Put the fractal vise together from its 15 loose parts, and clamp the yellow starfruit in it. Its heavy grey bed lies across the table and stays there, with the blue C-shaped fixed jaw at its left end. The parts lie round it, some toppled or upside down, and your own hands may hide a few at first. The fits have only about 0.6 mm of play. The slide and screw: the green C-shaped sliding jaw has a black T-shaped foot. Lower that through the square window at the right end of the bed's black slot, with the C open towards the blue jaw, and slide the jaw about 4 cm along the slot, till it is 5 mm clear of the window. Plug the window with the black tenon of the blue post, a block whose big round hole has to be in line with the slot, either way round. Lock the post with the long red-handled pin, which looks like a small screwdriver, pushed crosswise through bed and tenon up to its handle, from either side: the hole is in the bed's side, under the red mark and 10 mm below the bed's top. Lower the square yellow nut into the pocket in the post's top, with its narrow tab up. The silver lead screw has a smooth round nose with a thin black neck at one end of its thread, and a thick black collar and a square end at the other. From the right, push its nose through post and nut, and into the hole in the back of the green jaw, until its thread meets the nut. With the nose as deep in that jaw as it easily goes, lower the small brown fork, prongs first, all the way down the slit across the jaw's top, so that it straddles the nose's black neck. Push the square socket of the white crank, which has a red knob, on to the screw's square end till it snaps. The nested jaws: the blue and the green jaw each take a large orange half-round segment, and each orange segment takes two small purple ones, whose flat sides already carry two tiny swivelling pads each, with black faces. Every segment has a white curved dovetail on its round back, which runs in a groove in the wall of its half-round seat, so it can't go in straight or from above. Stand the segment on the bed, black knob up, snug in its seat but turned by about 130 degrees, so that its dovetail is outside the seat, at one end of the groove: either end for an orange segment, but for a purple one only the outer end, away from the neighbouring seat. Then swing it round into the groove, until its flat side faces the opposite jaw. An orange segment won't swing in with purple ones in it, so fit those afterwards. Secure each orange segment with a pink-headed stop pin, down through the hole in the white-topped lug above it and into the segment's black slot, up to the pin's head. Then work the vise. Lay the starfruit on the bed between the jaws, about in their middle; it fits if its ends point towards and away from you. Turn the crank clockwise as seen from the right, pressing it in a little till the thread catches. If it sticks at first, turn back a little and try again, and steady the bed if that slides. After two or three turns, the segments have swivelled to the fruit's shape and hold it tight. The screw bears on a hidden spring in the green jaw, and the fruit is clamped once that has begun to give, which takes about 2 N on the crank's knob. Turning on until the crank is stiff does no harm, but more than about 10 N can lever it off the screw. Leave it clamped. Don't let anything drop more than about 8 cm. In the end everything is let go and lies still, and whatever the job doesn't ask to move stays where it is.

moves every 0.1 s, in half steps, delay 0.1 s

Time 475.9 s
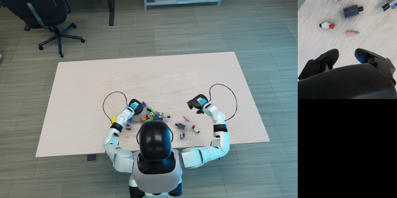C561 R564731359499600500425499566029e581705300 L476757369500600501575499566000e444719310

L507524500
L506518501
L506514501
L506514501
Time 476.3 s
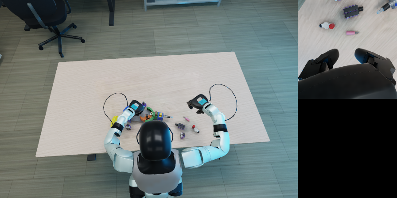C561 R564731359499600500425499566029e581705300 L476760369500600500576500565000e446719311

L507516500
L507512500
L506510501
L506510501
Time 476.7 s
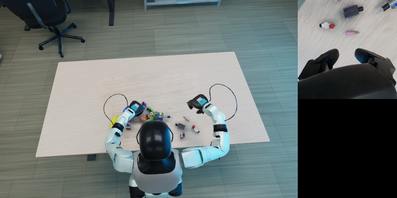C561 R564731359499600500425499566029e581705300 L476763369500600500576500565000e447720311

L507508500
L506504499
L507500500
L507500500
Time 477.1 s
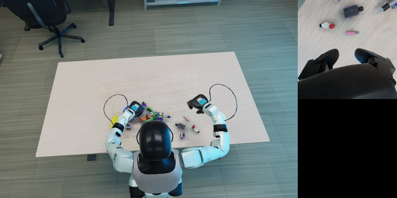C561 R564731359499600500425499566029e581705300 L476764369500600500576500565000e447720311

L506500499
L506500499
L504500500
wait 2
L504498495
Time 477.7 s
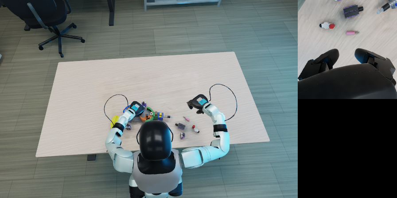C561 R564731359499600500425499566029e581705300 L477764369500600501577500564000e447720311

L508498490
L508500486
L503502489
L500500488501486502500
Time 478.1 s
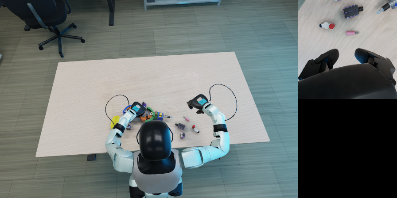C561 R564731359499600500425499566029e581705300 L479764367500600501577499563000e447721310

L502500487500474500500
L502498487500472500500
L503496489502468499500
L502498487502462499500
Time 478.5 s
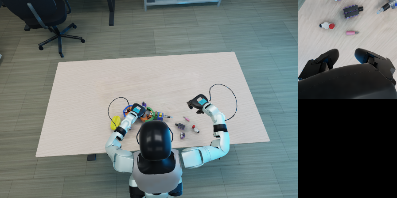C561 R564731359499600500425499566029e581705300 L479764365500600501569500573000e447724307

L501498490502470499500
L499498491500470500500
L497500488500466500500
L500500488500470500500
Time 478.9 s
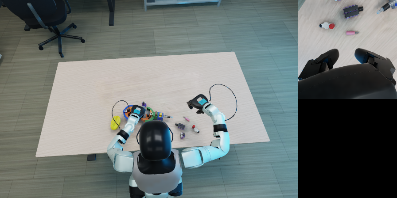C561 R564731359499600500425499566029e581705300 L480764363501600501554499584000e449727304

L500498488501468502500
L502500487499466503500
L502502487499472503500
L500502486499470503500
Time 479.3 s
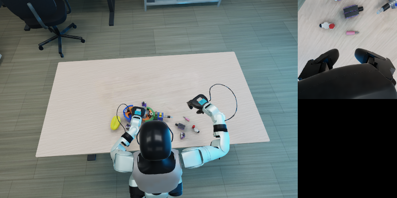C561 R564731359499600500425499566029e581705300 L480763362501600501537499593000e453730302

L504504483498466501500
L505504485500472500500
L503504486499472503500
L507504484499468503500
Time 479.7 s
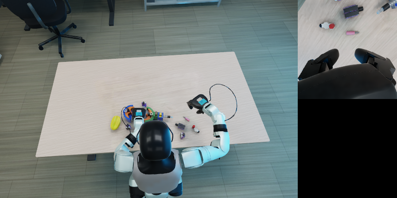C561 R564731359499600500425499566029e581705300 L481763360501600501520499598000e458732301

L506506487499472503500
L506502487499474503500
L506502487499474503500
L512502485499472503500
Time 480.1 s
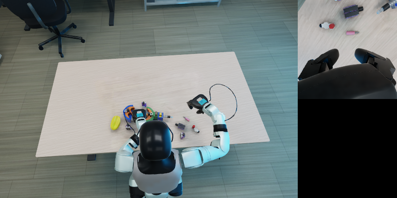C561 R564731359499600500425499566029e581705300 L482763358501600500502500600000e464733301

L512502485500468504500
L513502487500466504500
L510502489500474504500
L516500492500490500500
